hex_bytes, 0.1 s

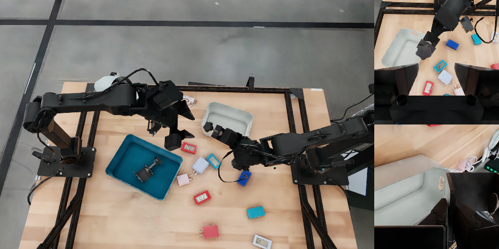R 149 862 350, -50 64 58, -73 -67 12, 4. L 12 745 340, 71 70 -3, -2 -2 -100, 59. Camera 1039, 0 91 42, 100 0 0

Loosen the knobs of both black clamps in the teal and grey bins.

7517EE83E92589E808FFF80880277580980080D400
